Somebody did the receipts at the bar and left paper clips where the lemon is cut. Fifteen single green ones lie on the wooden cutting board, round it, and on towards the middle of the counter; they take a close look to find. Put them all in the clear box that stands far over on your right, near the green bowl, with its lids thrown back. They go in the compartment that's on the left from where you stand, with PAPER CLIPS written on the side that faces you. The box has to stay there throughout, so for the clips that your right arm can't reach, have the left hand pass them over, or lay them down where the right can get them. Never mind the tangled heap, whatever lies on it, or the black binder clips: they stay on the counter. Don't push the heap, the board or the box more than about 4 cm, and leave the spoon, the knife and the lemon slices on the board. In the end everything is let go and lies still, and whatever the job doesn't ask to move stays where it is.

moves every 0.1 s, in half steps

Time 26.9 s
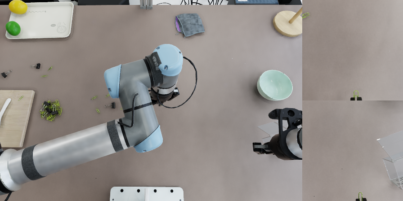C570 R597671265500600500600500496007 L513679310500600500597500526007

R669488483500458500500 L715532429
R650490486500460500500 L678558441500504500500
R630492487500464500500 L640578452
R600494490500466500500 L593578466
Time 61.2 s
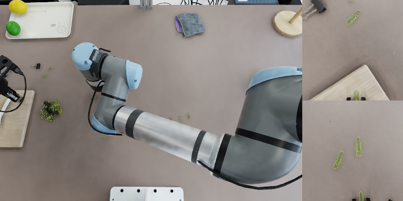C570 R453695325500600500561500421018 L364691319500600500583500444018

R500500498500500500489 L500500500500502500489
R500500498500500500489 L500500500500500500489
hold
R502484500 L500484500500500500495
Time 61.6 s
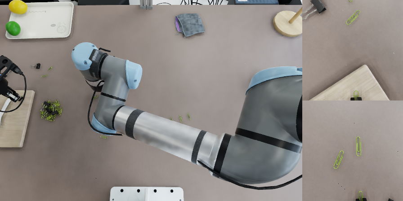C570 R453695325500600500561500421007 L364691319500600500583500444007

R502468500 L500468500
R518432493500494500500 L518440507500496500500
R536402491500488500500 L535416513500492500500
R585396475500482500500 L583418531500488500500
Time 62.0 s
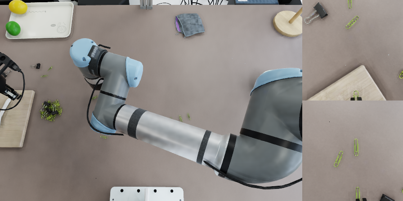C570 R455688325500600500562500422007 L366685320500600500583500445007

R631400461500476500500 L626424547500484500500
R672422449500472500500 L666446555500480500500
R700442440500468500500 L692466556500478498500
R714460435500464500500 L712482541500476500500
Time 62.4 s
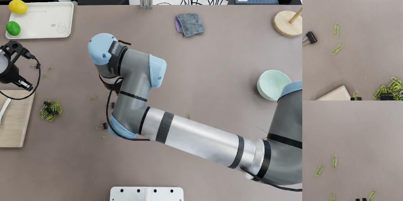C570 R473678319500600500571500429007 L384678326500600500587500451007

R721470433500462500500 L721492527500474500500
R723478431500460500500 L724500505500472500500
R725480431500458500500 L728502487500470500500
R725482431500456500500 L727504469500470500500
